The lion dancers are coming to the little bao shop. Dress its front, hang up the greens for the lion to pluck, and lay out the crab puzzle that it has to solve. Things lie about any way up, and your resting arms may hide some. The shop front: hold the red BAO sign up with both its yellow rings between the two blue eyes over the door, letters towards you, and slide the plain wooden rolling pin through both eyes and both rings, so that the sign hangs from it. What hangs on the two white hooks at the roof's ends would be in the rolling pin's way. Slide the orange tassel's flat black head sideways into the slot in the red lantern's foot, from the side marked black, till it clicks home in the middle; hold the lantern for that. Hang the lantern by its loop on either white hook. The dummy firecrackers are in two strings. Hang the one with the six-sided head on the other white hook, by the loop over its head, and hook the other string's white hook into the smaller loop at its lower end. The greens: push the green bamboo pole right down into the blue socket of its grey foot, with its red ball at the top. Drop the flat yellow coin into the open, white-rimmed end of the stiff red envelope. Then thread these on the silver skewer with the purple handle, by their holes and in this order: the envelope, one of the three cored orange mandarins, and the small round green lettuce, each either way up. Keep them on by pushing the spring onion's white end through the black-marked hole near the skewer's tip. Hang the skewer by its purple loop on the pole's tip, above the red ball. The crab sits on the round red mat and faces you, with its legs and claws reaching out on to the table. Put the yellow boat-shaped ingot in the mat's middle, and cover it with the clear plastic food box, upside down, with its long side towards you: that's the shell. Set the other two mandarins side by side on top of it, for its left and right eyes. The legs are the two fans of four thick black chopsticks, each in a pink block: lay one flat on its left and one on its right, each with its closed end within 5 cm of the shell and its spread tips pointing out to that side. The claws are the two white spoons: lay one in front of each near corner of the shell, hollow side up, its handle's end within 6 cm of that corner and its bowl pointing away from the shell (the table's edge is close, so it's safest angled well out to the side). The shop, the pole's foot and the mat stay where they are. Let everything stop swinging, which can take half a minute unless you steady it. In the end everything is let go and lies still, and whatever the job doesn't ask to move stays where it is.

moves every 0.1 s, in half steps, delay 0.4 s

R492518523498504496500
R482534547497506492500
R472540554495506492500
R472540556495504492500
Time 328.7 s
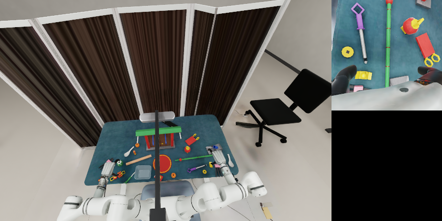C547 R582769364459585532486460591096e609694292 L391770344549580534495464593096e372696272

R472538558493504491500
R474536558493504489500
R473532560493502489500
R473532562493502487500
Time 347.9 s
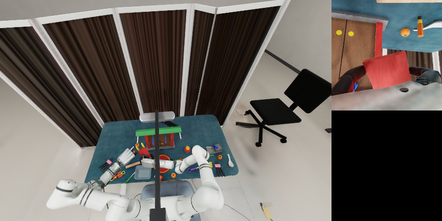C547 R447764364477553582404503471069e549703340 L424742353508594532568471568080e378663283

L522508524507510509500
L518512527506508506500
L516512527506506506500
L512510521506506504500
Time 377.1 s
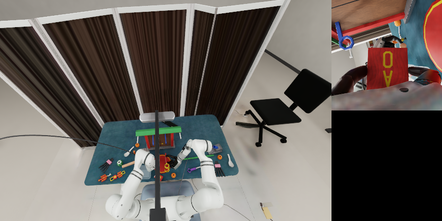C547 R491779365410511542497595469065e549678341 L442798376516598485463520591023e462687327

R511498513493510510490 L458484493492484499490
R507498511491512511490 L459482491492484497490e490482501
R509494511489516515490 L447476488490478497490
R511496513489516515490 L438470493492474499490
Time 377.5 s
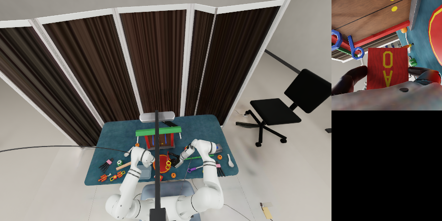C547 R495778369414505551484592464065e557683341 L429793373516596476451529582023e458679329

R505496510487518517490 L445474490490470495490
R502496506482520521490 L439470487490466495490
R502498502487514515490 L452476492496472496490
R496498500485516515490 L455476489496470494490
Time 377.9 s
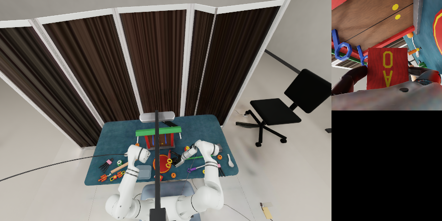C547 R497777371419502558474588460065e561687340 L421789371518594471443534575023e454675329

R490496499480522521490 L449470484493464491490
R483498491478524524490 L443464484497456492490
R477500486478522522490 L453468482499456490490
R471500486476522522490 L463468481499458490490
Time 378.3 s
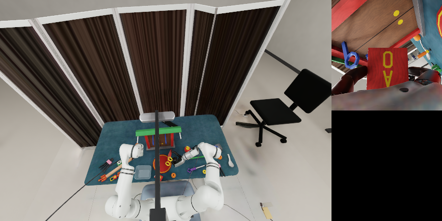C547 R498776372426500568459580456065e565693339 L410784368526592469432540561023e443670330

R471500486474524522490 L467468484501458490490
R469502486474524520490 L477470482503460488490
R467502487474524520490 L481470485505460486490
R466502495474524520490 L487472485507462486490
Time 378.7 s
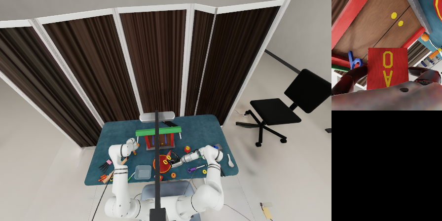C547 R494776371440501580438563453065e569699336 L400776364540588476420547537023e430666329

R466502497474522520490 L491474487509462487490
R469502506475522518490 L497476486509462485490
R471502512473524518490 L499476486509464485490
R472502522473524518490 L503478488511464485490
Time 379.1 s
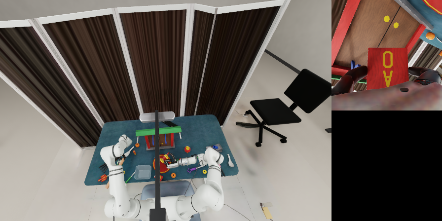C547 R489776370452507588424548455065e571704334 L396771362551585489417552518023e422663327

R474502526473524518490 L507478490513466485490
R477502536475524516490 L509480493515466483490
R479502543475524516490 L508480497515466483490
R480502549475524514490 L508482499515468483490
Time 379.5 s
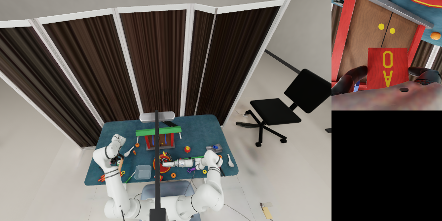C547 R483776372467521592411526462065e570711332 L396766359561579513421561499023e416657322

R480502553475524514490 L510484501517468483490
R478502558475524512490 L510486503519468483490
R475504562473524512490 L510484505519470483490e467482461
R483500537485514507490 L508486507519470481490e467484461
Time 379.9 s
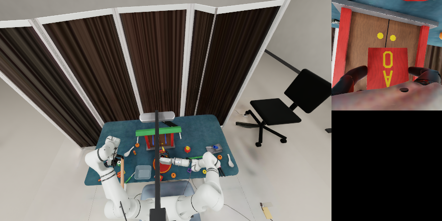C547 R479777379479534592404512474065e567715332 L398762358563570532429569489023e411652317

R493498512 L504486506521472484490
L503488510521470484490
L501488514521472484490
L499490516521470482490
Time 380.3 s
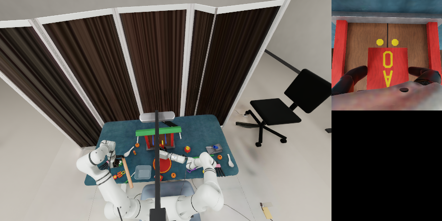C547 R476778391490548587401500489065e562717332 L400760359561557555441579484023e406648310

L501490516521470482490
L499492520523470482490
L496492522523472484490
L492494523523470484490
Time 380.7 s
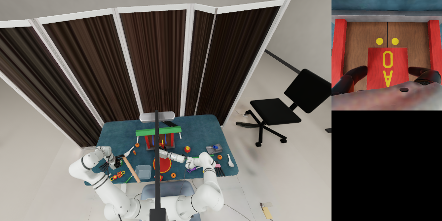C547 R475778391491549587401500489065e561717332 L401757361554540574454588486023e402646304

L492494525523470484490
L492494527523470482490
L492496527523472482490
L492500527523472484490
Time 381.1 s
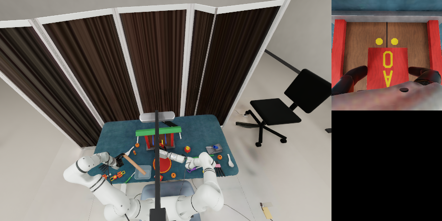C547 R475778391491549587401500489065e561717332 L402756365542521588468594492023e398647301

L490500529523470484490
L492500531521470484490
L489502533521470484490
L495504534521474484490
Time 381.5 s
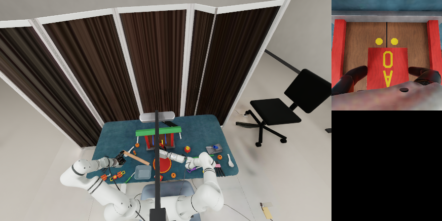C547 R475778391491549587401500489065e561717332 L400755370524502597480598503023e393651299

L498504528517478485490
L498504522513482489490
L497502512508490495490
L499502510506492494490
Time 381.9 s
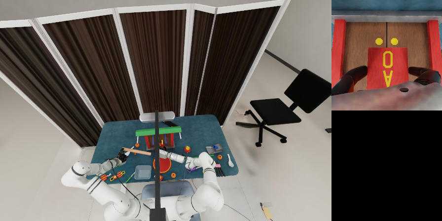C547 R475778391491549587401500489065e561717332 L399755377503484599490598516023e389657300

L499502512506492494490e505512516
L499502514506490494490e507514519
L501500516508494497490
L499502514508492495490
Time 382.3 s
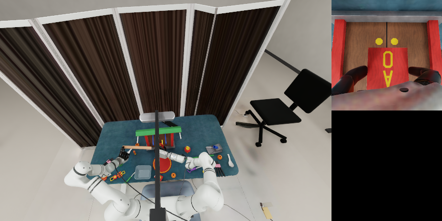C547 R475778391491549587401500489065e561717332 L399755381492476597494597523023e387663302

L497502514506492494490
L497502510504494496490
L498500506
hold
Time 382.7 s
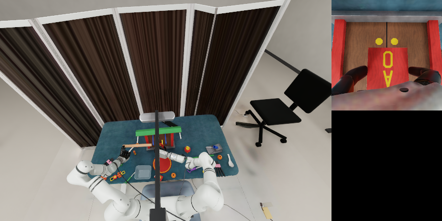C547 R475778391491549587401500489065e561717332 L399756384484472595497596528023e387666305

hold
hold
R500502500498500500490 L502500498
R500502500496500502490 L508500497500496500490
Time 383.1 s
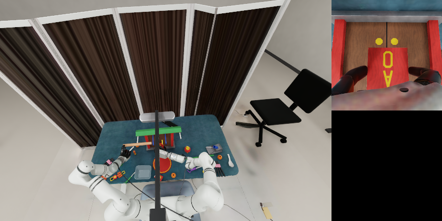C547 R475778391491549587401500489065e561717332 L399756385482470594498595530023e387668306

L514500497
L516500499
L512500501
L514502499
L512502499
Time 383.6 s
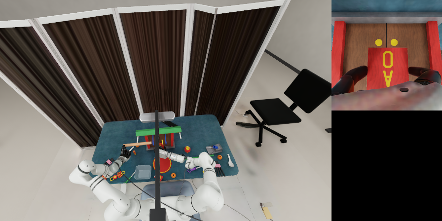C547 R475778391490550586401499490065e561717332 L399756385480470593497595530023e387668306

L512502499
L512500501
L514500501
L510500501
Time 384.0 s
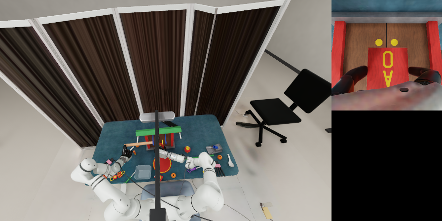C547 R475778391490550586401499489065e561717332 L402756385480470593497595530023e389668308

L504500500
hold
hold
L522500502
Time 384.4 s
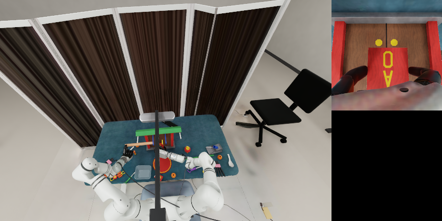C547 R475778391490550586401499489065e561717332 L403756385480470593497595530023e390668309

L544500503500498498490
L558500504
L556500504
L532500502
L528500502
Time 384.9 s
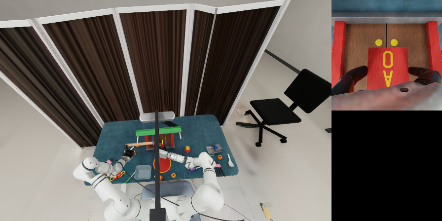C547 R475778391490550586401499489065e561717332 L406756385479470593497595530023e391668311

L530500504
L538500503
L522500502
L518500501
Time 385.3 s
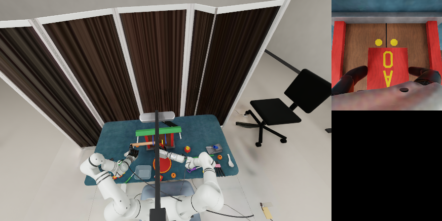C547 R475778391490550586401499489065e561717332 L415756386479470593498595530023e397669316

L516500503
L520498501e521496514
L516498501e521496512
L514500501
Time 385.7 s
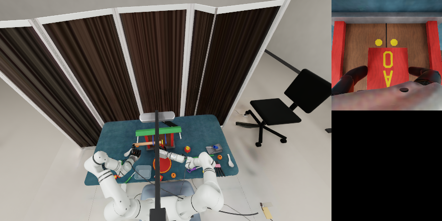C547 R475778391490550586401499489065e561717332 L420756386479470593498595530023e400670319

L514500501
L514500501
L512500501
L508500501
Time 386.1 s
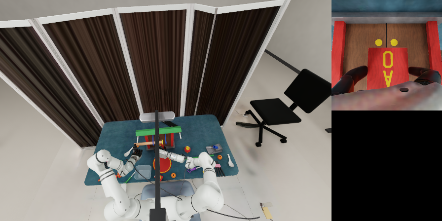C547 R475778391490550586401499489065e561717332 L423756387479470593498595530023e403670321

hold
hold
hold
L510500501
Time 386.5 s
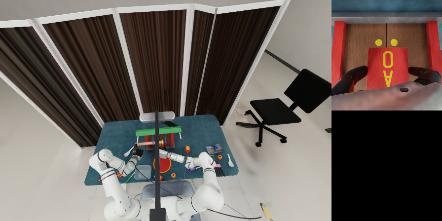C547 R475778391490550586401499489065e561717332 L425756387479470593498595530023e405670323

L518500501
L514500501
L510500503
L512500503
L514498503
L512498503
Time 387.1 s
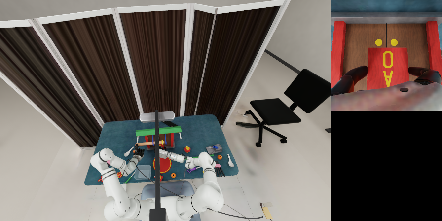C547 R475778391490550586401499489065e561717332 L428756387479470593498595530023e407670324

L510498503
L510500503
L510498503
L510498503
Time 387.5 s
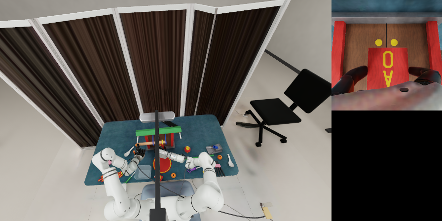C547 R475778391490550586401499489065e561717332 L430756387479471593498595530023e408670324

L506498502
hold
hold
hold
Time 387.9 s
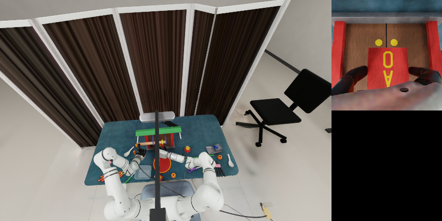C547 R475778391490550586401499489065e561717332 L431756387479471593498595530023e410670325

L518500503500500498490
L536500505
L546500503
L540498505
L530498504
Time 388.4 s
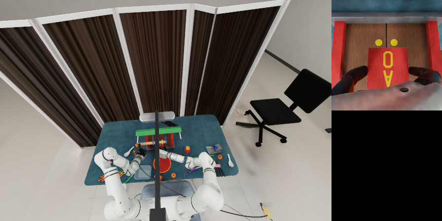C547 R475778391490550586401499489065e561717332 L432756388479471593498595530023e411670326

L524498504
L522498502
L520498501
L516500503
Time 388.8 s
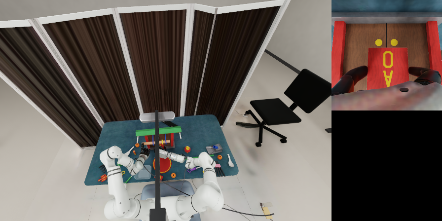C547 R475778391490550586401499489065e561717332 L441756388479471593499596529023e417671328

L512500503
R500502500 L510500503
R500504500 L510500501
R500504500 L512502501
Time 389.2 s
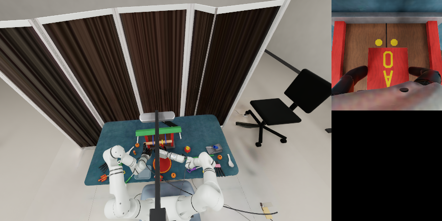C547 R475778391490550586401499489065e561717332 L445756389479471593499596530023e421671329

R500504498 L510502501
L506500500
hold
hold
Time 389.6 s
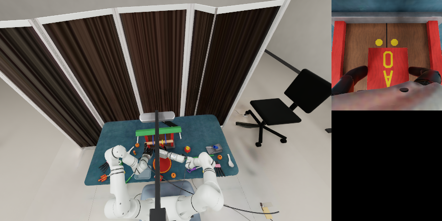C547 R475778392490550586401499489065e561717332 L446756389478471593498595530023e422672330

hold
R500502500500500498525 L500500500502500500525
R500502500500500498525 L500500500500500500525
R500502498498500500519 L500500500500500500519
R498498500500500502505 L498500500500498500506
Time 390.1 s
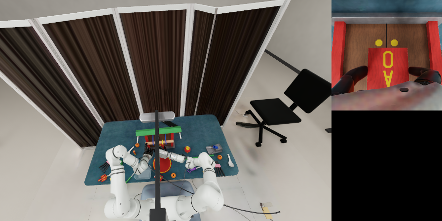C547 R475778391490550586401499489065e561717332 L447756389478471593499595530023e423672330

hold
hold
hold
R518494477
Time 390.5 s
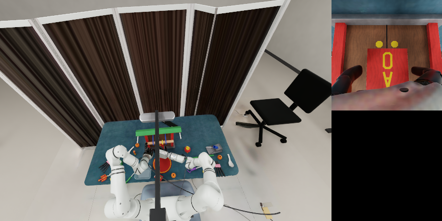C547 R475779391490551586401499489079e561717332 L447756389479470593499595530037e423672330

R535488455498500498500
R544486447
R553500462492504499500
R562518473488506499500
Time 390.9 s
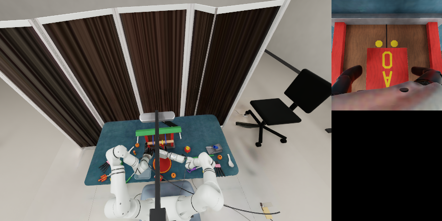C547 R475778390490550586401499489079e562717332 L447756389478470593498595530038e423672330

R570526479488508497500
R570520481488510497500 L504510478500498494500
R573514485488510499500 L507520456503498490500
R575510490486512501500 L512530443501498490500
